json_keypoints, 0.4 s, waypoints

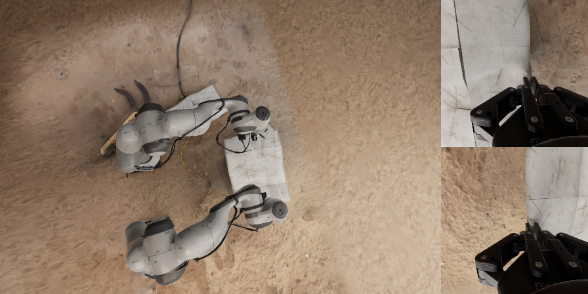R 638 -195 211, -1 0 -100, 11 99 -1, 9. L 679 216 215, 0 0 -100, 10 99 0, 9. Camera 431 -49 1406, 4 18 -98, 98 -22 0
{"right": {"points": [639.7, -194.5, 330.9, 636.6, -209.3, 211.0, 639.8, -180.7, 210.8]}, "left": {"points": [679.0, 215.9, 334.6, 680.1, 230.6, 214.6, 677.2, 202.1, 214.6]}}

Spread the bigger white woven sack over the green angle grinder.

{"right": {"points": [640.3, -190.9, 305.3, 638.0, -200.8, 185.3, 640.3, -181.0, 185.3]}, "left": {"points": [680.2, 215.6, 308.4, 681.8, 225.6, 188.4, 679.6, 205.7, 188.4]}}
